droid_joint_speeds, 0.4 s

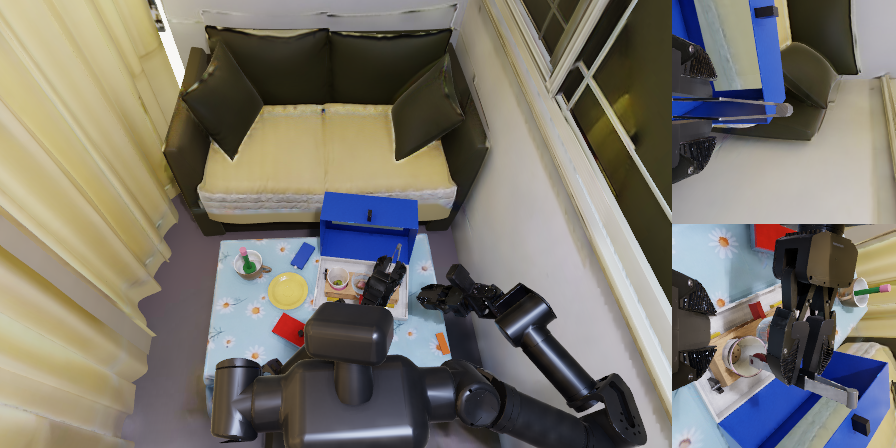R joints 52 -63 -47 -144 -50 44 33, 331 -246 248, 41 59 -70, 82 -57 -1, 0. L joints -11 5 -51 -117 17 40 29, 448 -172 248, 83 -48 -27, -50 -87 1, 20. Camera -143 45 1392, 54 -3 -84, -5 -100 1

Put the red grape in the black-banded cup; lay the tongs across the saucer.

[0.00, 0.00, 0.00, 0.00, 0.00, 0.00, 0.00, 1.00, -0.01, 0.10, -0.11, 0.24, 0.04, -0.33, 0.04, 0.84]
